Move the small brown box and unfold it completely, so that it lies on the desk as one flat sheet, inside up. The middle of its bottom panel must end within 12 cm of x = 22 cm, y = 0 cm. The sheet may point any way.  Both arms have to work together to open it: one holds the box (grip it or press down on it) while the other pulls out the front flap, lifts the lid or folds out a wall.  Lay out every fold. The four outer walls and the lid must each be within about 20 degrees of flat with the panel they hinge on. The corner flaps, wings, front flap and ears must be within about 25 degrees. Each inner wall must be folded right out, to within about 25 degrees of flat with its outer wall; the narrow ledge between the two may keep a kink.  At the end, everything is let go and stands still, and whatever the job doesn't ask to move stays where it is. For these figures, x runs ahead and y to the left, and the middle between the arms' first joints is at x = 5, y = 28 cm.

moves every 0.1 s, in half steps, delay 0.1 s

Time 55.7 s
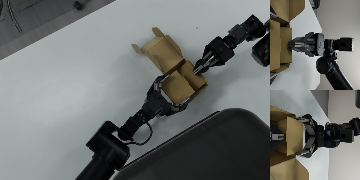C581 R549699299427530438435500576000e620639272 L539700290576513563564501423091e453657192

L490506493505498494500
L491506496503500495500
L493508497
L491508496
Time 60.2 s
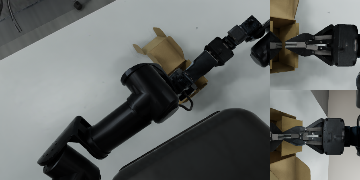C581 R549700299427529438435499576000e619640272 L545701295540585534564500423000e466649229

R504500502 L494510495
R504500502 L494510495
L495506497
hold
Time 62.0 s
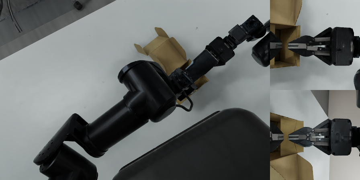C581 R550700299427530438435500576000e620639272 L544697295541585534564500423000e464648230

R498502499
R501502498
R501502498
R501502498 L505508503501500498500
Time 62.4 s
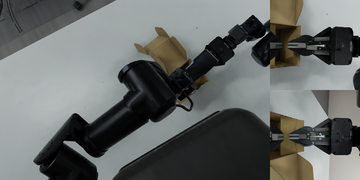C581 R550700299427530439436500576000e619640272 L544697295541584534564500423000e464648230

R499502497 L512516508503502497500
L512522508503502497500
L508524506
L505526504e490490513
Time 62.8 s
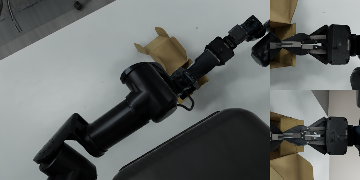C581 R550700299427530439435500576000e619640272 L547700297543583536564500423000e464647231

L506526505e491488515
L502526510
L506524507
L505514503
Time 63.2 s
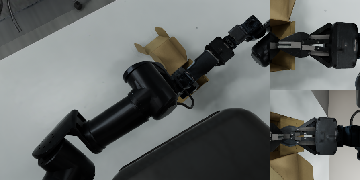C581 R550700299427530439435500576000e619640272 L549705298544583536564499423000e463646234

L498504504e503506493
Le507512485
R500500500 Le508514482
Le508514482
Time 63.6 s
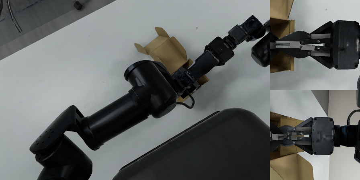C581 R550700299427530438435500576000e619640272 L549706299543583536564500423000e463644235

L487496490497500503500
L476492480491500509500
L470488479490500513500
L474486481490500511500
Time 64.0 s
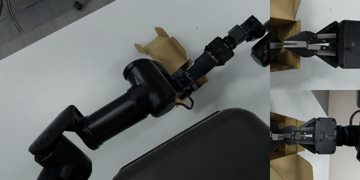C581 R549700299427530438435500576000e619640272 L545705295538587531564499423000e462643236

L473486483497500507500
L474488484e466488502
L473494478e457488498
L466494482
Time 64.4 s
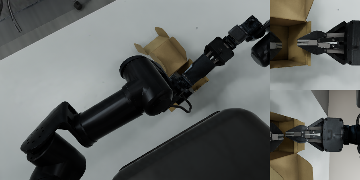C581 R549700299427530438435500576000e619640272 L540703291536589530564500423000e458642237

L482496487
L494498495
hold
hold
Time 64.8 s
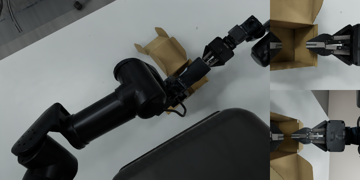C581 R549700299427530438435500576000e619640272 L538702290535589530564501423000e455641236

hold
R502498501
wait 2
R500500500
R500502500
L477504483
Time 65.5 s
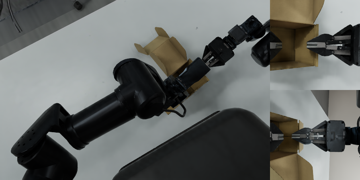C581 R550700299427530438435500576000e619640272 L538702289536589530564500423000e453641234

L455508464498500499500
R500500500 L447520458
R500498500 L453526458
L450510455
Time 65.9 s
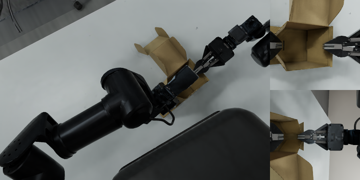C581 R550700299427530438435500576000e619640272 L528705282536589529564500423000e444641229

R502500501 L446492451e441484466
L451492458e444482468
R499500502 L452500466
L457510465
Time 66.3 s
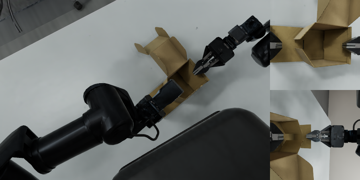C581 R550700299427530438435500576000e619640272 L518704273536589529564499423000e434639221

L457518465
R499502502 L464528468504500495500
L471532473510500489500
L474540470511500485500
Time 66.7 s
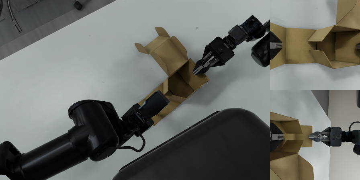C581 R550700299427530438435500576000e619640272 L511709268540586533564500423000e426636211

L476544471512500484500
R500502500 L481544474509500485500
R500504500 L485544480509500486500
R500504500 L492536488507500490500
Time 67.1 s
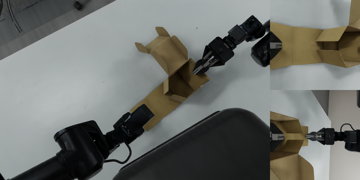C581 R550701300427530439436500576000e619640272 L508716265550576542564500423000e420634201

L496532489503500493500
R499502497 L500518496
L497510497
R501504498 L499504497
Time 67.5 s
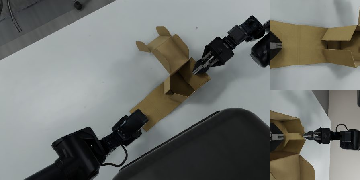C581 R550701299427530439435500576000e618640272 L508719264553573543564499423000e420635198

R500504500 L499504497
L499504497
R501502498 L499504497
R501500498 L499504497
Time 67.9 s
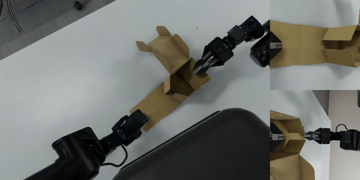C581 R549701299427530438435499576000e618641272 L508719264553573543564499423000e420635198

L499504497
L499504497
R503502499 L499504497
R503484499500500500540 L510480507502500501540
R502466501500500500540 L521456516505500498540
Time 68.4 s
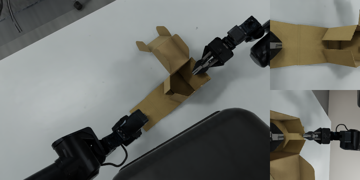C581 R550701299427530438435500576009e620639272 L508719264552574543564500423009e421636199

R501452503502500501540 L553460547510500492531
R501450503502500501540 L576480573512500488512
R496476498514500484540 L590492577510500487500
R492502494528500469540 L587496574510500487500e568548538
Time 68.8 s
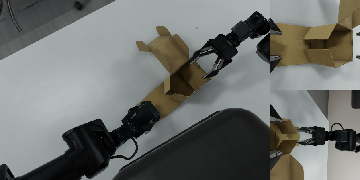C581 R549694299428536440436501577068e627632273 L520715275556568547564501423040e427640204

R494506489532498464526e553420523 L556504546506500492500e549534518
R495506487530498463513e544420525 L525514518
R494508484531496462500 L508520510
R492506485532496464500 L512516512
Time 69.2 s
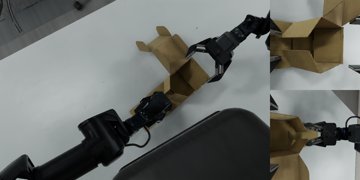C581 R548698298443568453437501577094e635619276 L527718281558565549564501423040e434645208

R489502486532496464500 L510508507
R487502485530496463500 L507498503
R484496486517496483500
R485490491
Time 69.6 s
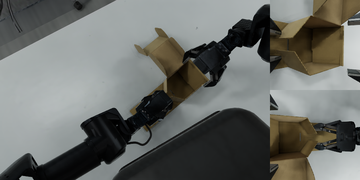C581 R547699296462587468435500576094e637613279 L528719282558565549564500423040e436646209

R496496500
R497498501
R496498500
R496496500
R496496498
hold
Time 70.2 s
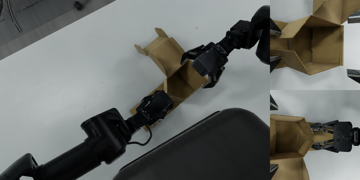C581 R546699296462586468435500576094e637613279 L529719282558565549564500423040e436646209

hold
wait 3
L500502500
hold
hold
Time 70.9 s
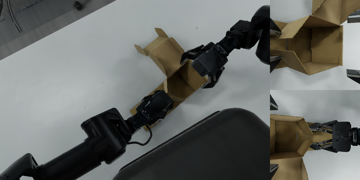C581 R546699296462586468435500576094e637613279 L529719282558565549564501423040e436646209

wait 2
L498506499
L500508500
L498508499
L496510498
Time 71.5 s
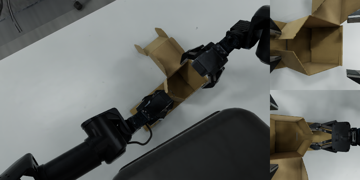C581 R546699296462586468435500576094e637613279 L529719282559564549564500423040e436646209

L495510496
L495510496
L495510496
L495510496
L494510495
L494510495
L494510495
R501506503500500500468 L494512495
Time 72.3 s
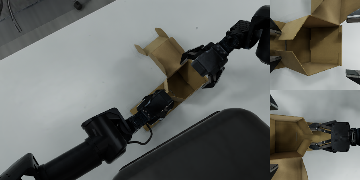C581 R546699296462586468435500576090e636614279 L530719283559564550564500423040e436646209

R501510503500500500468 L494512495
R502512501498500499477 L494512495
R501512498498500499494 L494512495
R495538496 L494512495
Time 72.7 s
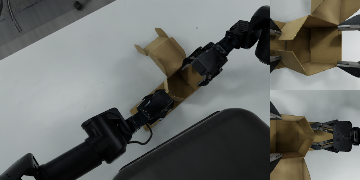C581 R546701297462587468436500577064e636616278 L530719283559564550564500423040e437646209

R491564491 L494510495
R491558487 L494510495
R493540492 L494510495
R496520498500500500540 L494510495
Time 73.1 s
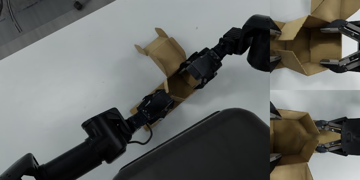C581 R545711295462587468436500576064e633622276 L530719283559564550564500423040e437646209

R496508498500500500540 L494512495
R498502499500500500532 L494512495
R501502498500500500514 L494512495
R500502500500500500506 L492512494
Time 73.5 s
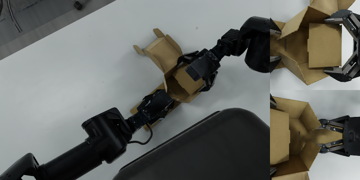C581 R545712295462587468436500577105e632624276 L530719283559563550564500423040e437646209

L492510494
L492512494
L492512494
L492512494
L492512494
L492512494
L492512494
L492512494
L492512494
R497504497 L492512494
R495508496 L492514494
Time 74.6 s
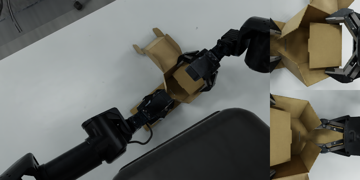C581 R545713295462587468436500577106e632624276 L530719283559563550564500423040e437646209

R497506497 L492514494
L493514492
L493512492
L492512494
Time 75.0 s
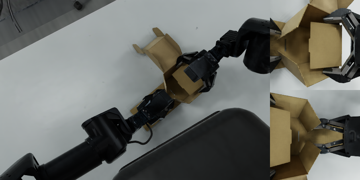C581 R545713295462587468436500577106e632625276 L530719283559563550564500423040e437646209

L492512494
L493512492
L493512492
L492512494
R500500500500500500495 L492512494
R500500500500500500495 L493510492
R500500500500500500490 L493510492
R500498500500500500490 L492512494
R500498500500500500490 L492512494
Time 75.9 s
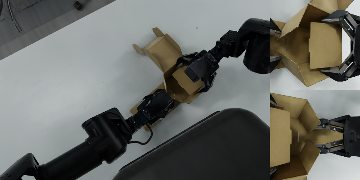C581 R544713295462586468436500576098e632625276 L530719283559563550564501423040e437646209

R502500501500500500490 L492512494
R502502501500500500490 L492514494
R502502501500500500490 L492514494
R502500501500500500490 L492514494
